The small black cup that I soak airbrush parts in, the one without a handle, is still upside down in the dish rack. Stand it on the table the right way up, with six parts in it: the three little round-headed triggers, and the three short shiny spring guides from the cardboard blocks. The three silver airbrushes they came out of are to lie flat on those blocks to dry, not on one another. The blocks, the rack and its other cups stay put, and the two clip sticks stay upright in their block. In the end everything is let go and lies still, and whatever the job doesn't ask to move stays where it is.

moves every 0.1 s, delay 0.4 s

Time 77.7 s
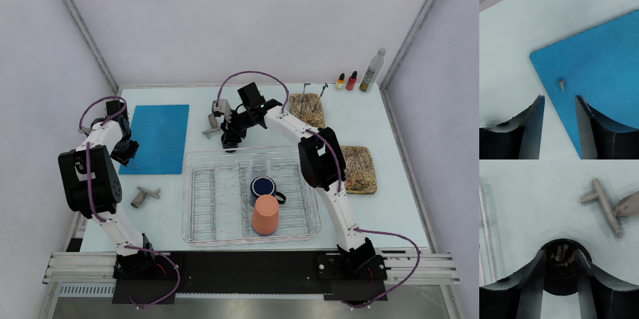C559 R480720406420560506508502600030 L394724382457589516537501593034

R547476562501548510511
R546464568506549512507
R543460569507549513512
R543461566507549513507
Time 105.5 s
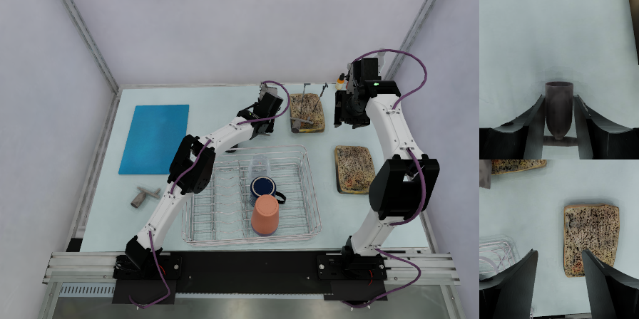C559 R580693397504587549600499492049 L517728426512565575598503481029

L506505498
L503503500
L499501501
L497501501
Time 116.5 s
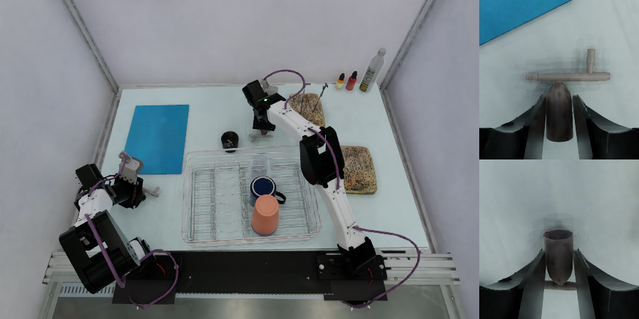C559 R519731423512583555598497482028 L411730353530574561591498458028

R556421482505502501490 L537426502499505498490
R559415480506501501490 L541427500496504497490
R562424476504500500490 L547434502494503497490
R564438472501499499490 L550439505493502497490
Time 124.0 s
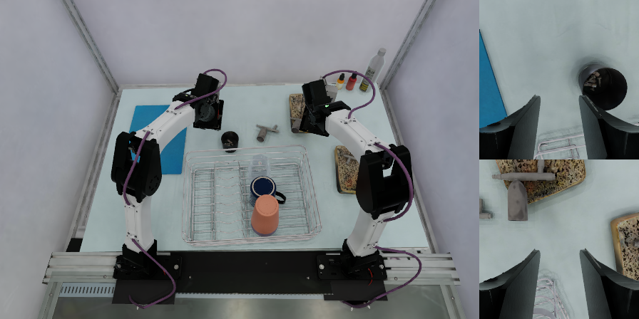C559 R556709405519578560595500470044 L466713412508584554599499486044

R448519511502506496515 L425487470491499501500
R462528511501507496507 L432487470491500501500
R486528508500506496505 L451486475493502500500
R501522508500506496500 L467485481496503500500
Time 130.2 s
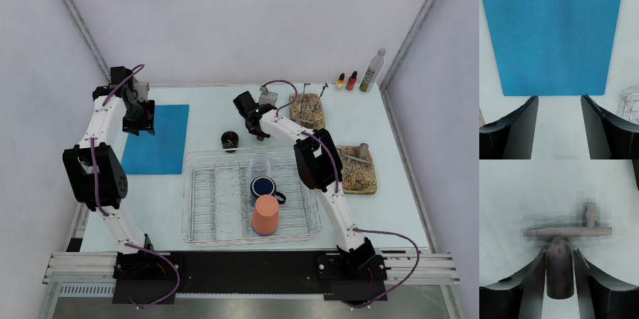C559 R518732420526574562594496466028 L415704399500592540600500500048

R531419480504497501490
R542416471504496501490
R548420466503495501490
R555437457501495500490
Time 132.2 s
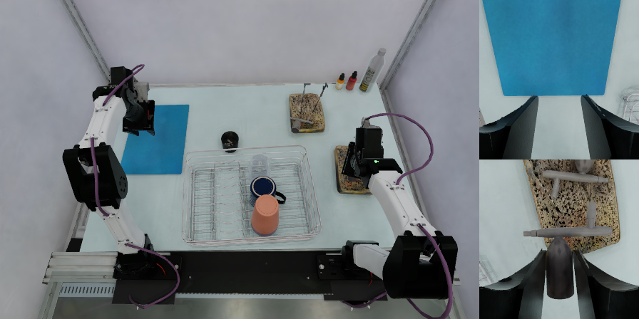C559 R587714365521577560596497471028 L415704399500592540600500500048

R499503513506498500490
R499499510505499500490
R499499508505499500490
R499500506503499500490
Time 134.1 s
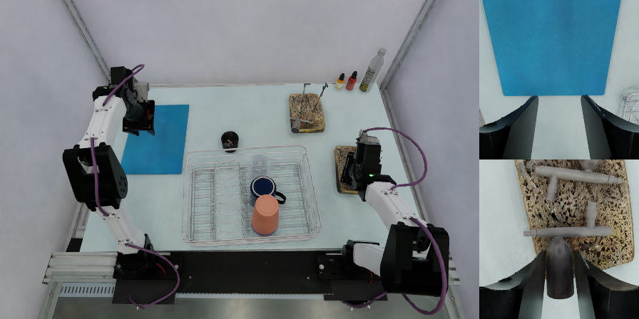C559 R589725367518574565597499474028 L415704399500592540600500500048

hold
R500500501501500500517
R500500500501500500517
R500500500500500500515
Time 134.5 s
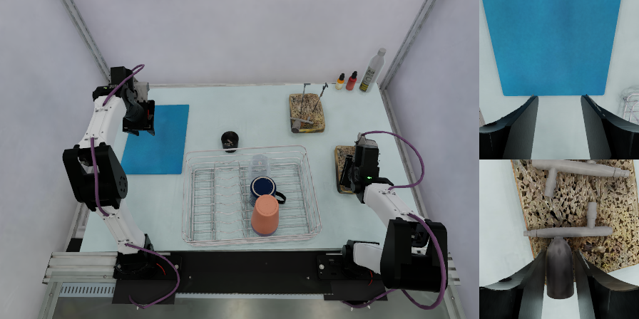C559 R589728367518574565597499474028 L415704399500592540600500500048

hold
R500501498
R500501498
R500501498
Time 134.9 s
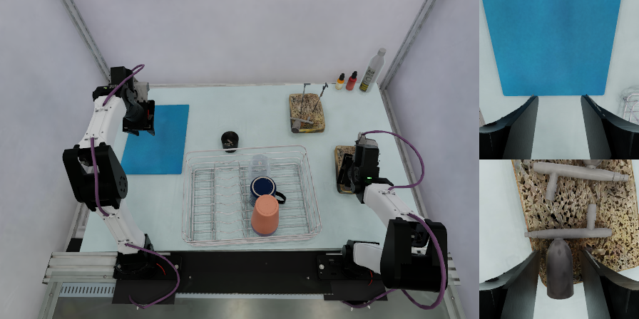C559 R589728367518573566597499474043 L415704399500592540600500500048

R499491497
R499481496
R499470497
R499457501
R500449504
R499448501
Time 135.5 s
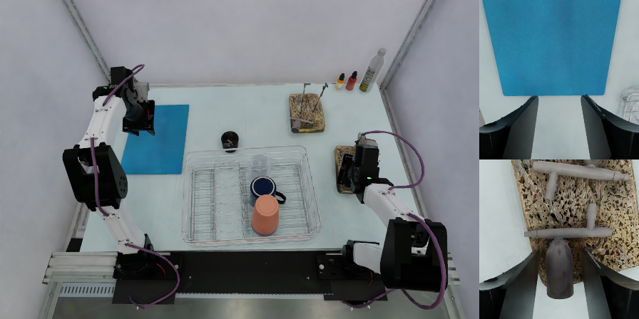C559 R589728366518573565597499474044 L415704399500592540600500500048

R499457499
R499467497
R499481495
R499488496
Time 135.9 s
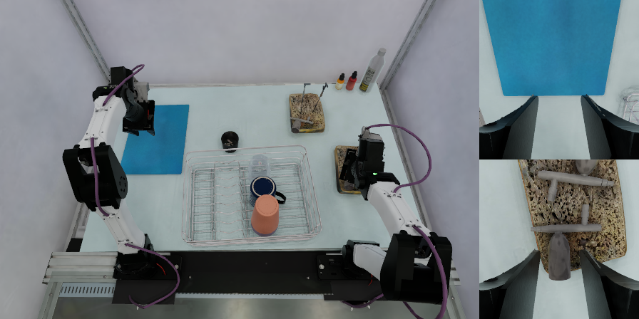C559 R589718367518573566597499474044 L415704399500592540600500500048

R499489498
R499487501
R500486504503500500500
R500485505504500500500
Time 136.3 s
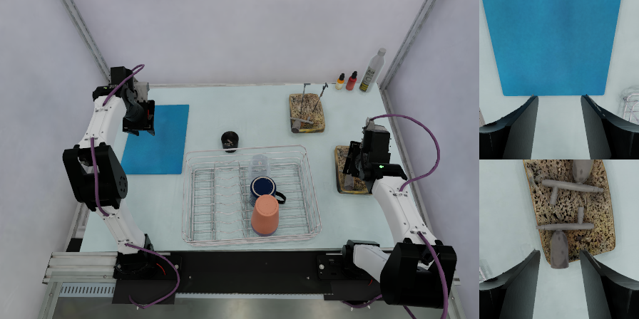C559 R589711366518574564597499474044 L415704399500592540600500500048

R500486505504500500500
R499491503
R499497501
hold
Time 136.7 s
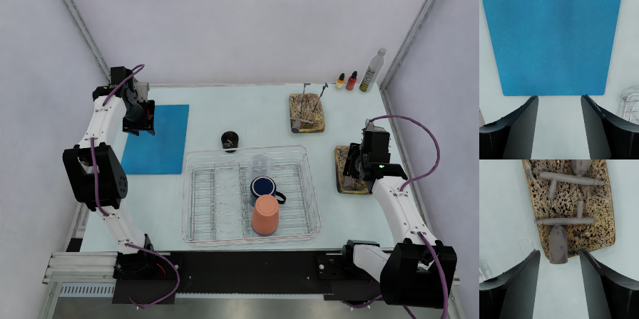C559 R588710365518575564597499474044 L415704399500592540600500500048

R499502499
hold
hold
hold
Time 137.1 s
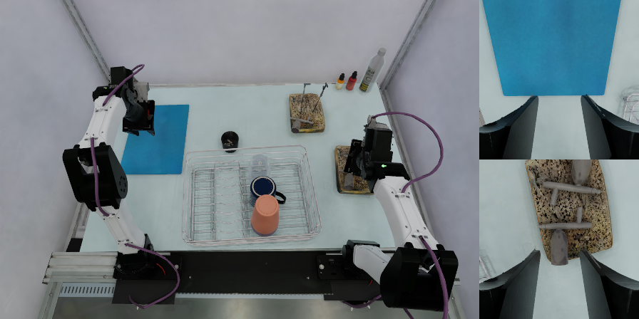C559 R589707367518573566597499474044 L415704399500592540600500500048

hold
hold
hold
hold
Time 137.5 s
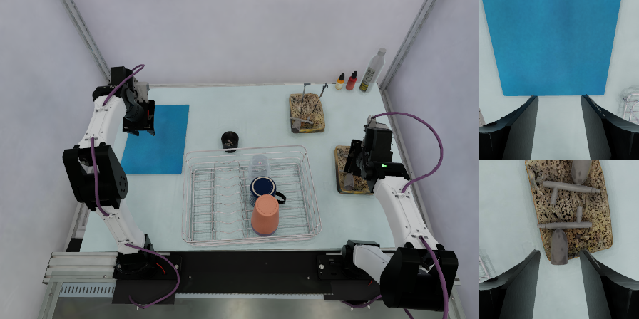C559 R589707366518573566597499474044 L415704399500592540600500500048

hold
hold
hold
hold
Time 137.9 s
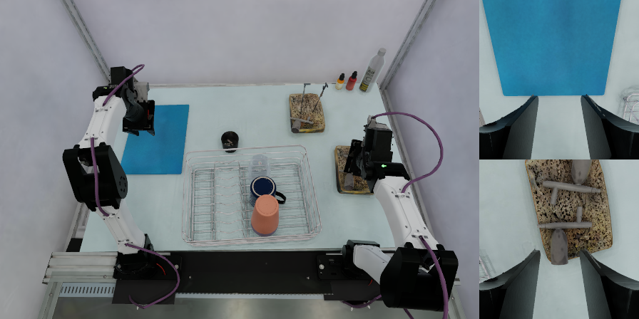C559 R589707366518573566597499474044 L415704399500592540600500500048

hold
hold
hold
hold
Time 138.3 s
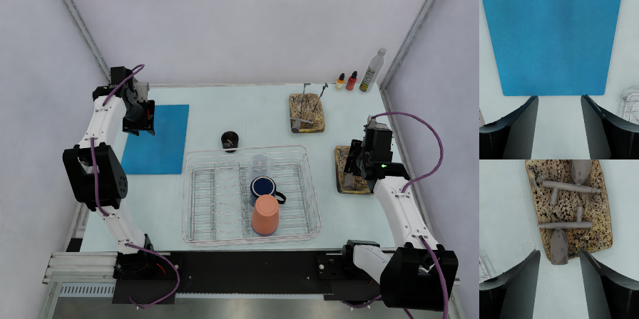C559 R589707366518573566597499474044 L415704399500592540600500500048

done
